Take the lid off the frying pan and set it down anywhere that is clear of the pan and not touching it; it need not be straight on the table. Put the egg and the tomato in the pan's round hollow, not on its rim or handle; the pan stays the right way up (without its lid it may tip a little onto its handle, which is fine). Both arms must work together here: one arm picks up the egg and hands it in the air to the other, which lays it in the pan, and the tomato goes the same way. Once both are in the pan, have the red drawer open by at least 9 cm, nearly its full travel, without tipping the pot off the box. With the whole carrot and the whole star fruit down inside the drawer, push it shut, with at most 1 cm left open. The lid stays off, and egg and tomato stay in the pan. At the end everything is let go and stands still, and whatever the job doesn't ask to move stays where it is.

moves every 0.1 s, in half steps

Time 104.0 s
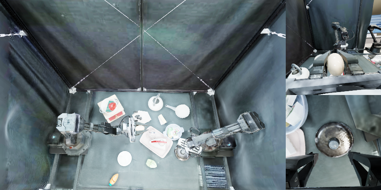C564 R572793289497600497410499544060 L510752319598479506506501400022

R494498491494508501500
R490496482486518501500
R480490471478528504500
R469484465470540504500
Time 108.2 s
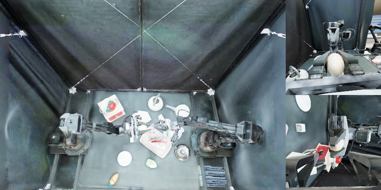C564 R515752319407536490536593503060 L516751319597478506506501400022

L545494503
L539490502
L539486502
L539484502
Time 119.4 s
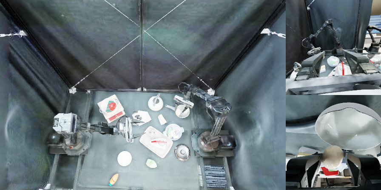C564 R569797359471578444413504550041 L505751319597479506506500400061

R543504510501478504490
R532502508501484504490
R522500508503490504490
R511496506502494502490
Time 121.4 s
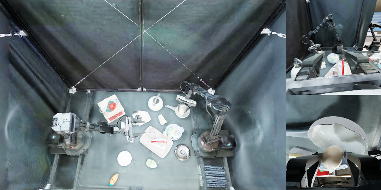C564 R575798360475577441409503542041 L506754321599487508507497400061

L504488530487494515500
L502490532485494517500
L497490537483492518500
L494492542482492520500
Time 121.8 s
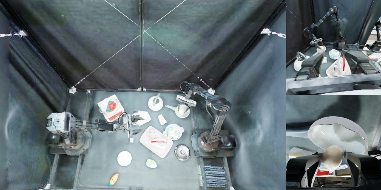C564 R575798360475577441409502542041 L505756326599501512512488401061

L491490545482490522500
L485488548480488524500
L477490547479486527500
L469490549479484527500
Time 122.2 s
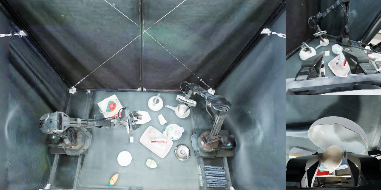C564 R575798360475577441409502542041 L502758334596520518522478405061

L461488553479480527500
L455488550479478527500
L449486549476476525500
L440486549476474525500
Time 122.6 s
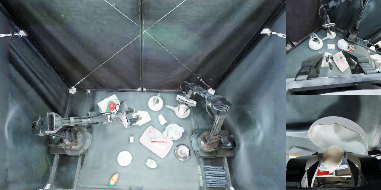C564 R575798360475577441409502542041 L493759343588540526539471413061

L432482548476472525500
L425482543476470525500
L420482540478470525500
L417480535480470524500
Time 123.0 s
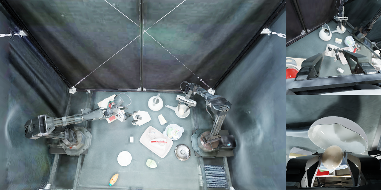C564 R575798360475577441409502542041 L479759350574559533560466427061

L412480532480468522500
L412478528482468522500
L413476521483470520500
L414476519485470519500
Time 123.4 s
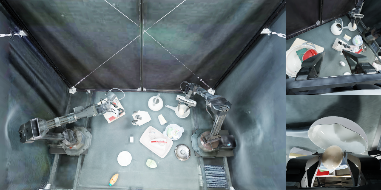C564 R575798360475577441409502542041 L463757354557573537577468445061

L417478514485470517500
L422478509487472517500
L428480506489474514500
L436480505490476512500
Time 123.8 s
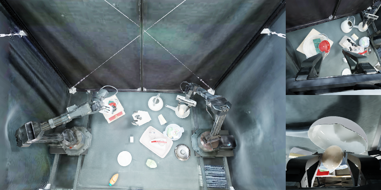C564 R575798360475577441409502542041 L449755354543581539588471462061

L444480505492480510500
L456484503494484509500
L468486502497486507500
L482488502499492504500
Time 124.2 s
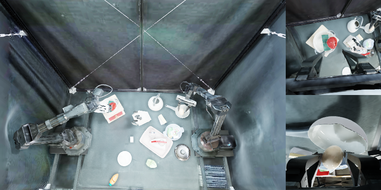C564 R575798360475577441409502542041 L441754354535585539593475472061

L493490505
L499490506
L501490506
L503490505
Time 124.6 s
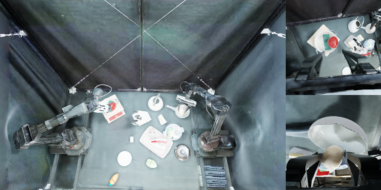C564 R575798360475577441409502542041 L440754354534585539593475473061

L503492505
L501494504
hold
hold
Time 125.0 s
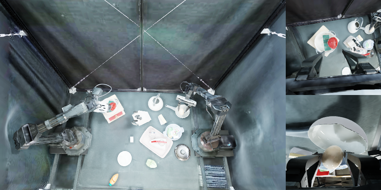C564 R575798360475577441409502542041 L440753354535585539593475473061

hold
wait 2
R498506502 L503512505
R496512503 L508522511
R495516505 L511528512
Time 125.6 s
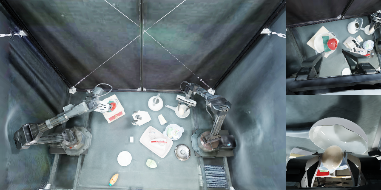C564 R575799361475577442409502542041 L442754356535585540593475473061

R495518503 L508536511
R495516503 L508540509
R494514499 L508542509498502500500
R494516499 L508540509
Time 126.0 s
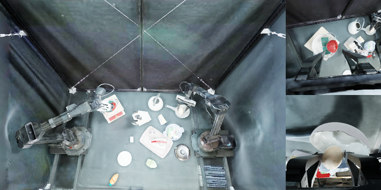C564 R574800362475577442409502542041 L444759358536584540593474472061

R496514499 L506540509
R496514499 L506538509
R495512497 L508538509
R495512497 L508540509498502502500
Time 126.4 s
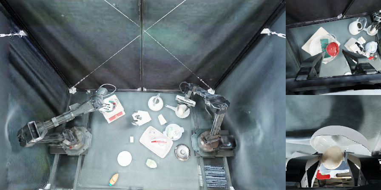C564 R574802362475578442410502543041 L446764361536584540592474472061

R495512497 L505542507
R495510497 L503536505
R497510496 L500528502
R497508496 L500522500
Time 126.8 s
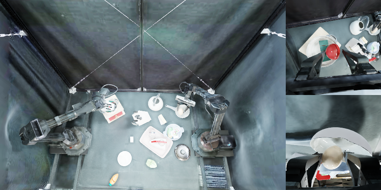C564 R574802362475578442410502543041 L447768362536585539592475471061

R497506496 L498516498
R497506496 L495514497
R497506496 L495510495
R497504496 L495512495
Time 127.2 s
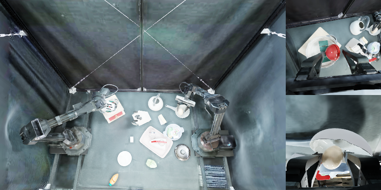C564 R574803362475577442409502542041 L448768363536585540592475471061

R497502496 L495510495
R497500496 L495510495
R498502498500498500514 L497506496500500500470
R498500498500500500508 L497502496500500500470
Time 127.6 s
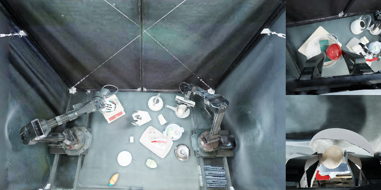C564 R574803361475577441409502542046 L447769362535585539592475471050

R500500500500500500505 L500500498500500500482
L500500498500500500483
L498500498500500500483
hold
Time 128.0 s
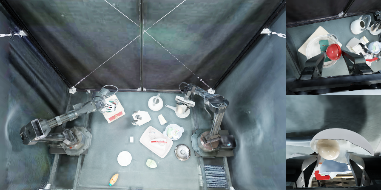C564 R574803361475577441409502542049 L447769362535585539592475471049

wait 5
R500488500 L500488500
R500476500 L500476500
R500448500502500500513 L502446500
R498422502502500502513 L507418503
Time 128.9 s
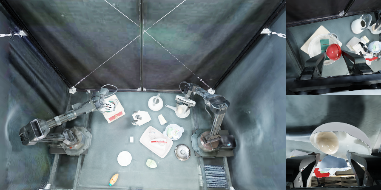C564 R574799361475577441409503541057 L446766361533586538593476472049

R499426504502502502507 L509420504
R498442502 L509434504
R500468502 L509456504
R501482504 L509472504
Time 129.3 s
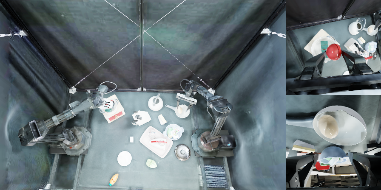C564 R574791361475576440409502541060 L446758362533586538593476472049

R501488504 L509480504
R499492504 L509482504
R499492504 L509482504
R499492504 L509484504
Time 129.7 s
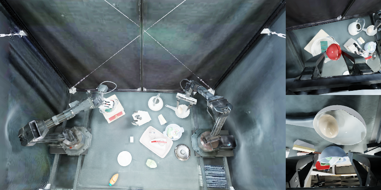C564 R574791361475577441409502541060 L446757362534586539593476472049

R500492502 L507486503
R500494502 L504492501
L502494502
hold
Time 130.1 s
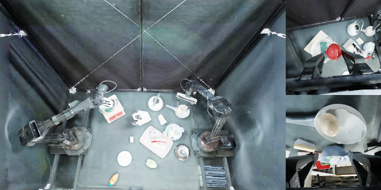C564 R573790361475577441409502542060 L447756362535585539593475471049

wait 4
L510500498500506500490
L533500489504518499490
L569500476510536498490
L606502459514556499490
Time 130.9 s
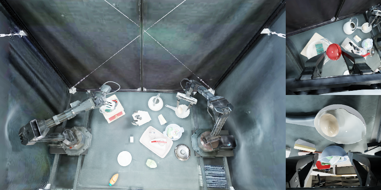C564 R574790362474577441409502542060 L454755360542583537587476456049

L635504439518570498490
L650504421524578495490
L655508400525582491490
L653506386528580488490
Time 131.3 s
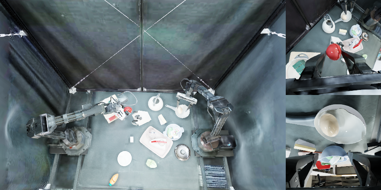C564 R574790362474577441409502542060 L480755346559576525554485417049

L643508376528576488490
L624504375526568487490
L601506384522558487490
L575504408516544489490
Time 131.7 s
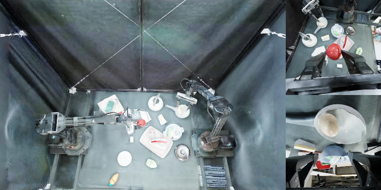C564 R574790362474577441409502542060 L501755325572569510515499401049

L547506438511526492490
L522504469503512495490
L508500490
L504502499
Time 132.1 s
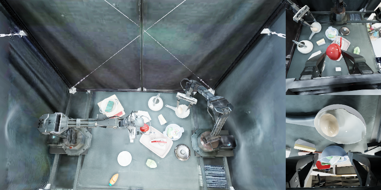C564 R574790362474577441409502542060 L505756319574566506505502400049

hold
L502504502
hold
hold
hold
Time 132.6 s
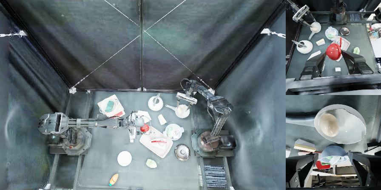C564 R574790362474577441409502542060 L505756319575566505506502400049

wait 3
R498500500
R492500500502504498500
R481498496502508498500
R468496494502512498500
R455496487502516498500
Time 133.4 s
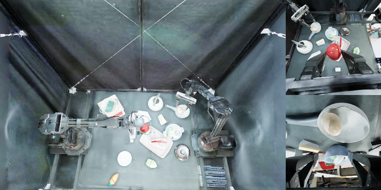C564 R571789362472578444413503548060 L505756319575566505506501400049

R443494481502520498500
R435490478502524498500
R430488475500530498500
R423484470498534498500
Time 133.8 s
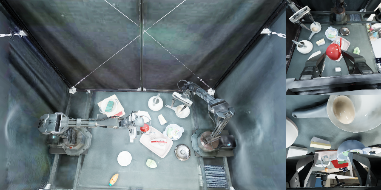C564 R560786360464580451423504563060 L505756319575566505506501400049

R418482467496536499500
R415480464492540502500
R413476460490544502500
R414472458486546503500
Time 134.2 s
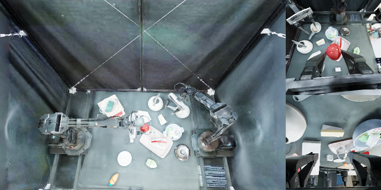C564 R545781356453578460443507582060 L505756319575566505506501400049

R413468454482548504500
R417468451478550504500
R420464449474552505500
R426462445471552508500
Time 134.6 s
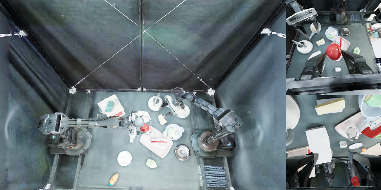C564 R531774349439573469472517595060 L505756319575566505506501400049

R434462444465552509500
R440460443461552508500
R448462441457550509500
R454464442453548509500
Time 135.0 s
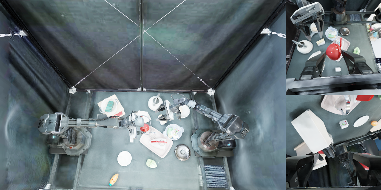C564 R521764341426562476502538592060 L505756319575566505506501400049

R462468444451546508500
R469470447449546508500
R478474449446544507500
R484478450444540507500
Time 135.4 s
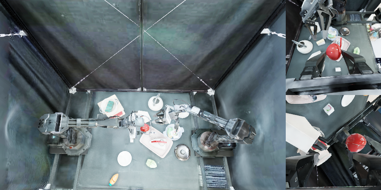C564 R516756333416551482523564573060 L505756319575566505506501400049

R489482455444538507500
R493488456444534505500
R498492460445532503500
R499498464447528502500
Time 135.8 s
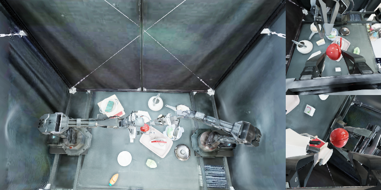C564 R515751326410541487532584543060 L505756319575566505506501400049

R502504467451526501500
R505508473455522501500
R505510475459520500500
R506512476463516499500
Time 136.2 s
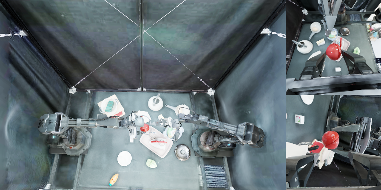C564 R516748322407535490533593517060 L505756319575566505506501400049

R504518481469512496500
R501518484477508496500
R500522488483506495500
R498522492489502494500
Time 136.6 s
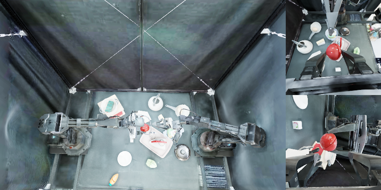C564 R517747321406533492533594505060 L505756319575566505506501400049

R499522494493500493500
R497524495495500493500
R497522495495500495500
R497522495495500495500
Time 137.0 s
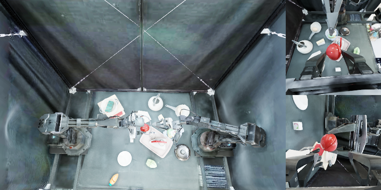C564 R517748320406533491533594503060 L505756319575566505506501400049

R497520495495500495500
R499514496
R500508498
R500504500
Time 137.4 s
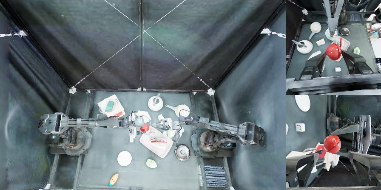C564 R517750320407535491535594502060 L505756319575566505506501400049

hold
hold
hold
L515494501
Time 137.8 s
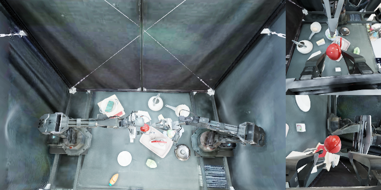C564 R517750320407535491535594502060 L506756319575566505506501400049

L531486502
L544482504
L545482503
L543482502
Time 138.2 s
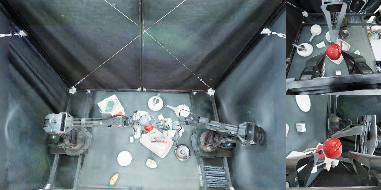C564 R517750320407535491535593502060 L513753320574567505506501400049

L536482499
L522488500
L518488498
L518488498
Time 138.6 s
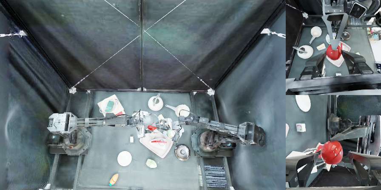C564 R517750320407535491535593502060 L517752320574567505506501400049

L518488498
L516490499
L516490499
L512490498
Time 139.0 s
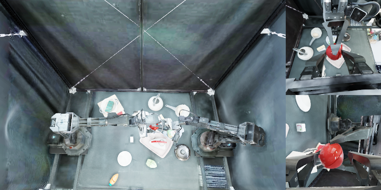C564 R517750320407535491535593502060 L520751320574567505506501400049

L510492498
L510490498
L507490496
L504492497
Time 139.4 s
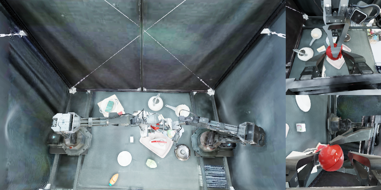C564 R517750320407535491535593502060 L521750320574567505506501400049

L501494496
L501494496
L501494496
L499492496
L499494496
L500494498
L500494498
L500494498
L500494498
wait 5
R500502498500500500471
R500500498500500500471
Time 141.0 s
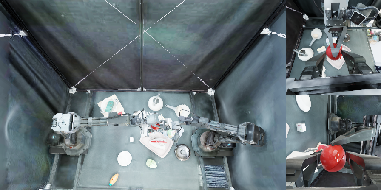C564 R517751320407536491536593501047 L521750320574567505506501400049

R500498500502498502483
R500498498502498502487
R498496500500500502487
R500500498500500500487
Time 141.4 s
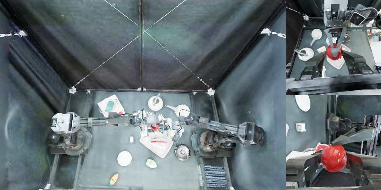C564 R517750320407535491535594502045 L521749320575566506506502400049

L500504500
L500504500
L500504500
hold
L500504500
hold
L500504500
L500504500
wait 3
L500502500500500500514
L500502500500500500513
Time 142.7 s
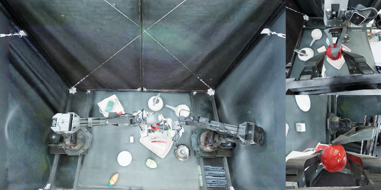C564 R517750320407535491535594502045 L521749320575566505506501400055

L500502500500500500510
L498504500
L500506500
L498504500
hold
L492494502
L486488501
L469464500
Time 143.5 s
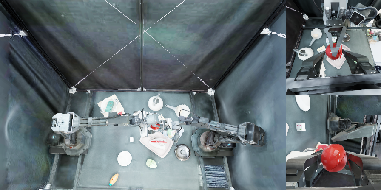C564 R517750320407535491535594502045 L520749320574567505506501400060

L456436496
L446424496
L445424499
L455442499
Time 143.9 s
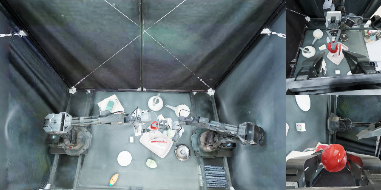C564 R517750320407535491535594502045 L512738319574567505506501400060

L469458498
L482476502
L492484502
L496486503
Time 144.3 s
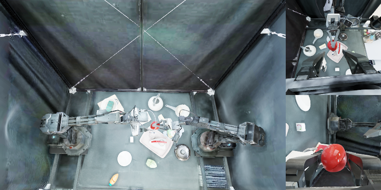C564 R517750320407535491535594502045 L510735319574567505506501400060

L498488502
L499488504
L498486502
L498488502
L500490502
